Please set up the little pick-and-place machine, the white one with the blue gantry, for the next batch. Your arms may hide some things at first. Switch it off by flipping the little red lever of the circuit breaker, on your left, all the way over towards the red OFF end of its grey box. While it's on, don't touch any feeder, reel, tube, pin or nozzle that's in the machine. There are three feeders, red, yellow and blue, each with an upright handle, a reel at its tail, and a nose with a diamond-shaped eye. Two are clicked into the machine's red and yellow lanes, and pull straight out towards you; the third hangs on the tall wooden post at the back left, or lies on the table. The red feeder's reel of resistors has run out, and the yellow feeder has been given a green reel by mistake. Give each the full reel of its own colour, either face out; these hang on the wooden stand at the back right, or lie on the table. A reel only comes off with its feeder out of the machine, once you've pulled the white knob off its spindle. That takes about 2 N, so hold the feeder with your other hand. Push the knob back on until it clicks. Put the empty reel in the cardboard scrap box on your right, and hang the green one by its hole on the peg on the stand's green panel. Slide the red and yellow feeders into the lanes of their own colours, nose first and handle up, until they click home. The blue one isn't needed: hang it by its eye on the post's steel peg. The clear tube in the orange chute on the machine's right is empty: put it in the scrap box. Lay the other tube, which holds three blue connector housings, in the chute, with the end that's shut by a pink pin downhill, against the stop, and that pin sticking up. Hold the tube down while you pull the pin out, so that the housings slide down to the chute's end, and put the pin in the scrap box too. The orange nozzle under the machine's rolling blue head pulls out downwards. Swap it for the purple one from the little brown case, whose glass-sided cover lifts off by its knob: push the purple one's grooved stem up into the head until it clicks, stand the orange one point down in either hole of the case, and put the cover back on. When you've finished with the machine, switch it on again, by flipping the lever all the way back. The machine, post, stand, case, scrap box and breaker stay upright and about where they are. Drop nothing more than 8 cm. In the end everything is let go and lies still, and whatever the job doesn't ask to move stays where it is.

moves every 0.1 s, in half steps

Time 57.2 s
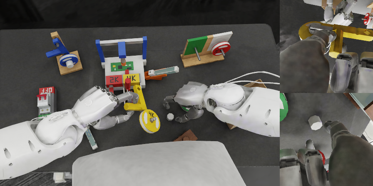C568 R531700315471594481555500416041e607604269 L496663308578560519523445580017e394608248

hold
hold
R496512498
R494524496
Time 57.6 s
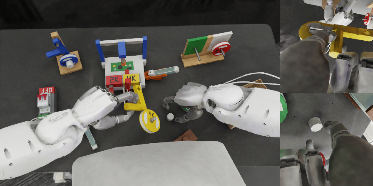C568 R531702315471594481555500416041e606605269 L496663308578560519523445580017e394608248

R492528495
R490528495
R492524495
R494520496
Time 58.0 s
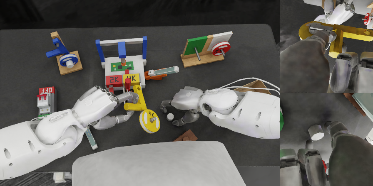C568 R529708313471594481555500416041e604608271 L496663308578560519523445580017e394608248

R496510498502500498470
R498502500502500498470
R500500502500500500491
R500500500500500500491
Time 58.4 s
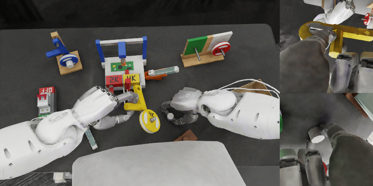C568 R529709313472594482555500416021e603608271 L496663308578560519523445580017e394608248

R500500500500500500491
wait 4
R500488500
R500474500
R500458500498502506490
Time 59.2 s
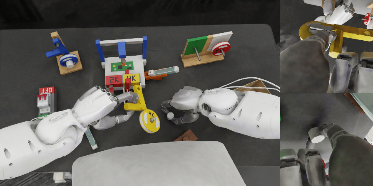C568 R529705313471594481555500416021e605607270 L496663308578560519523445580017e394608248

R500448498495502512490
R499430490490506527490
R495414484485508541490
R488398477484510549490
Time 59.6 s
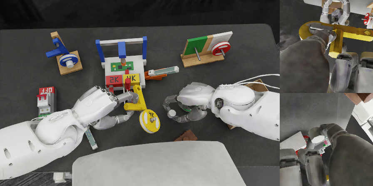C568 R527688310448582475550505414021e613604263 L496663308578560519523445580017e394608248

R480386470482512553490
R476394470485512545490
R472402470489510537490
R472416474492508527490
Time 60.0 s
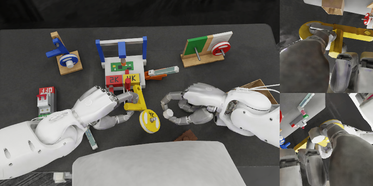C568 R521665303423558472541511409021e621604253 L496663308578560519523445580017e394608248

R476432478494506520490
R479450482497504514490
R481462487497504510490
R485480491
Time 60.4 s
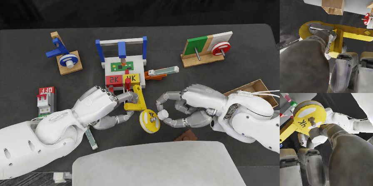C568 R517655300417549473537512408021e623603250 L496663308578560519523445580017e394608248

R488496495
R492500497
hold
hold
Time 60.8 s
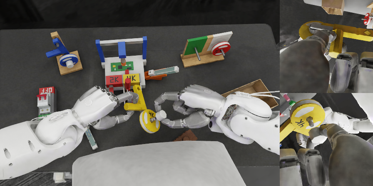C568 R516655299417549473537512408021e622604250 L496663308578560519523445580017e394608248

hold
R496506500500500504490
R490512499497500508490
R488514497
R488514497
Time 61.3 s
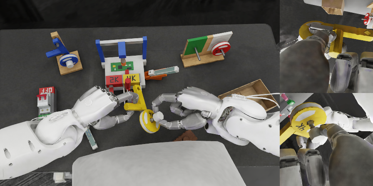C568 R514657299415546473536512408021e621605252 L496663308578560519523445580017e394608248

R490514497
R490514497
R490512497
R490510497
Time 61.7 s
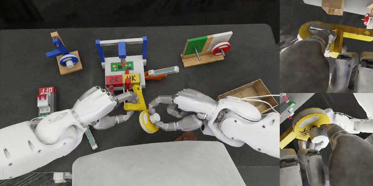C568 R512660298415546473536512407021e620606254 L496663308578560519523445580017e394608248

R492508497
R494508498
R496504498e500510498
Re502510496
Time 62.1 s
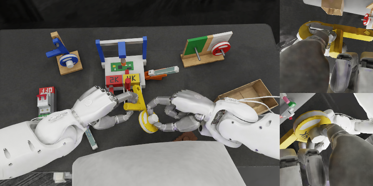C568 R511661298415546473536512407021e619607255 L496663308578560519523445580017e394608248

hold
hold
hold
R500502498500500500522
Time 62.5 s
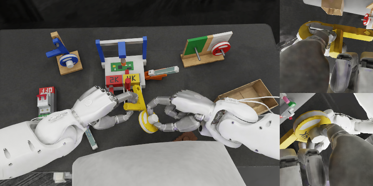C568 R511661298415546473536512407024e619608255 L496663308578560519523445580017e394608248

R500502498500500500522
R500500498500500500512
hold
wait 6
R510488503
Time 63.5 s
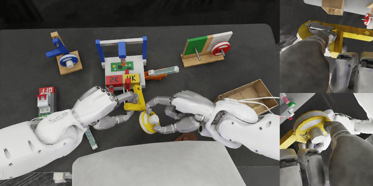C568 R511660298415546473536512407037e620607254 L496663308578560519523445580017e394608248

R520476506
R525468510
R527466510502498498500
R531486514509494491500
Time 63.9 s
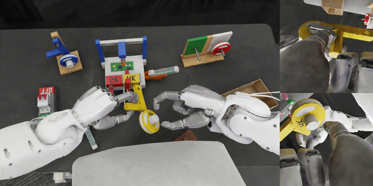C568 R516655299416547473537512408037e622605250 L496663308578560519523445580017e394608248

R531504520515490483500
R543536535524482470514
R556562548533474458514
R564580557538470449529
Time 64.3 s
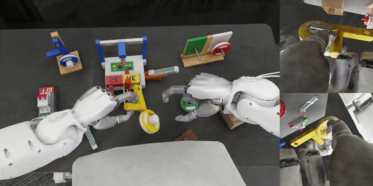C568 R526663307433569473552519417049e621602252 L496663308578560519523445580017e394608248

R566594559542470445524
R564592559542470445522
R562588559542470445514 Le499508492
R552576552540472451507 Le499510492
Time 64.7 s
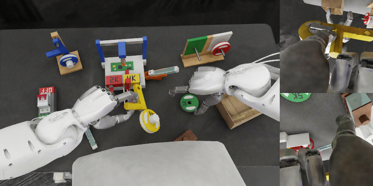C568 R542686321479598493579513441083e613599263 L496663308578560519523444580017e393609247

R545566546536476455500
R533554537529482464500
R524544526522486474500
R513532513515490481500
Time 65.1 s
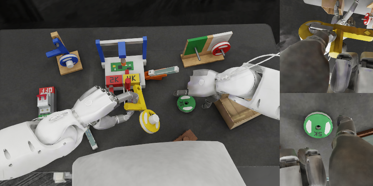C568 R549696328503599511588503452084e608598268 L496663308578560519523445580017e393609247

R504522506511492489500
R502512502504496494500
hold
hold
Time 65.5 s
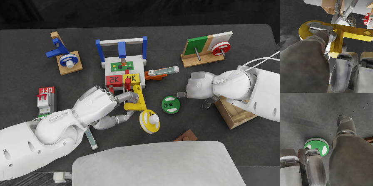C568 R550699328508598516589500455084e606599269 L496663308578560519523445580017e393610247

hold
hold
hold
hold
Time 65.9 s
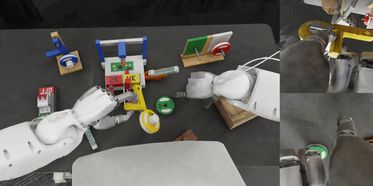C568 R550699328508598516589500455084e606599270 L496663308578560519523445580017e393610247

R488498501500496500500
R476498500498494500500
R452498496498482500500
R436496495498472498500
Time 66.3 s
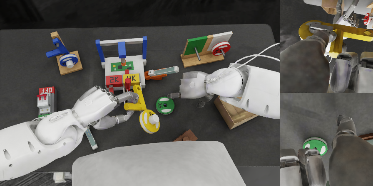C568 R542699328507599515593499464084e602599273 L496663308578560519523445580017e393610247

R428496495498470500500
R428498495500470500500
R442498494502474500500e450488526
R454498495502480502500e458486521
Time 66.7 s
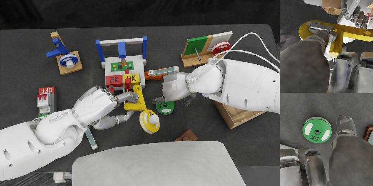C568 R529698327504599517599499484084e592598279 L496663308578560519523445580017e393610247

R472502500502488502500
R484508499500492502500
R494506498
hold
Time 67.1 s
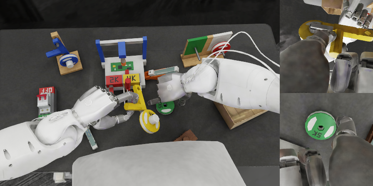C568 R526699327502599517599500489084e589598280 L496663308578560519523445580017e393610247

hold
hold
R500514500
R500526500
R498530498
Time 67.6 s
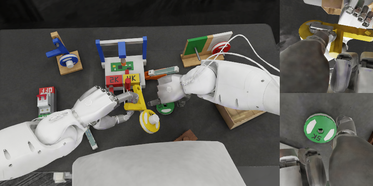C568 R526703327502599517599500489084e588600281 L496663308578560519523445580017e393610247

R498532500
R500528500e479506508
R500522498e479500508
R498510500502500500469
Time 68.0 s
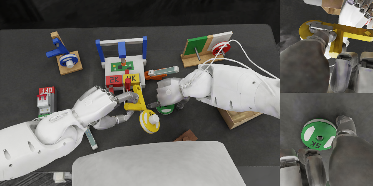C568 R526708327502598517599500489080e584602282 L496663308578560519523445580017e393610247

R498502500502500500469
R498502500500500500480
R498502500500502500486
R498500500500502500486
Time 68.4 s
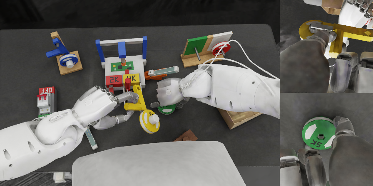C568 R526708327502598518599500489071e584602282 L496663308578560519523445580017e393610247

R498500502500500500486
hold
hold
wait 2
R500488498
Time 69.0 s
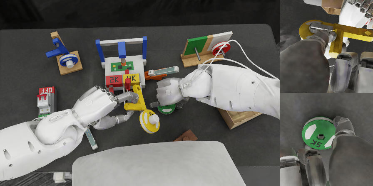C568 R526708327502598518599500489071e584602282 L496663308578560519523445580017e393610247

R500474498
R502466502
R500462502
R500468502495510508490
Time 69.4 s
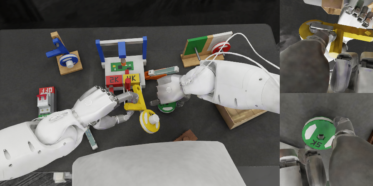C568 R526701326501599517599501487071e587597281 L496663308578560519523445580017e393610247

R502476502491518513490
R504470500484528521490e525490488
R502458498478536528490e535490483
R504452500471544536490
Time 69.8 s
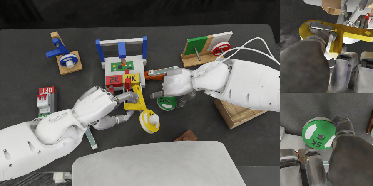C568 R526693326485599504592516463071e594597277 L496663308578560519523445580017e393610247

R506450502467550540490
R508454503463550539490
R508456503461550541490
R510460505461548541490
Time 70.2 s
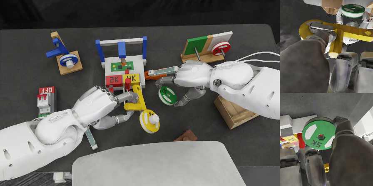C568 R527682327453587488563524426071e605601270 L496663308578560519523445580017e393610247

R512464507461548541490
R511468509459546541490
R511470511459546541490
R511474511459546543490
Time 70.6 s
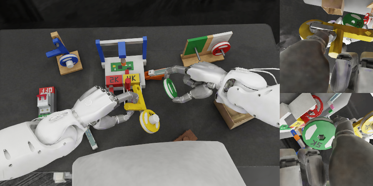C568 R528675329423563487525511404071e612607263 L496663308578560519523444580017e393610247

R515478511459544543490
R515482513459544543490
R517484515459544543490
R519488515461544543490
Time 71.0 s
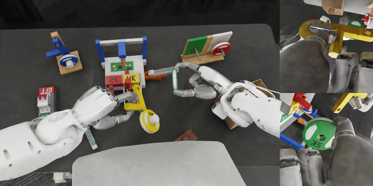C568 R532671332405531502492482402071e617612257 L496663308578560519523444580017e393610247

R519492517461544543490e514532469
R521498520461546543490e510532471
R523502520461546543490
R525506520459546543490
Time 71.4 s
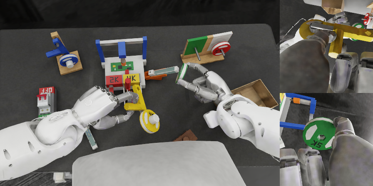C568 R536671337405503531472447420071e618618252 L496663308578560519523444580017e393610247

R526508522459546541490
R528514524459546539490
R530518526459546541490
R530524526459546541490
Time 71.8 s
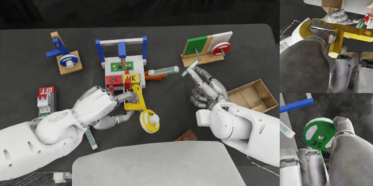C568 R543674342424491564471416454071e618623250 L496663308578560519523444580017e393610247

R532528529457546539490
R532532529459542535490
R534536531461540533490e486532499
R530534528466534527490e484530499
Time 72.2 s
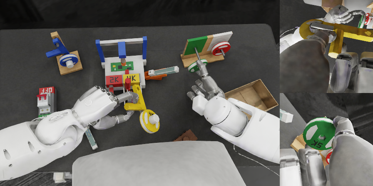C568 R550682349451498587487401490071e615628250 L496663308578560519523444580017e393610247

R526534522470526524490
R521528520479518516490
R517524517483514511490
R513518515492508505490
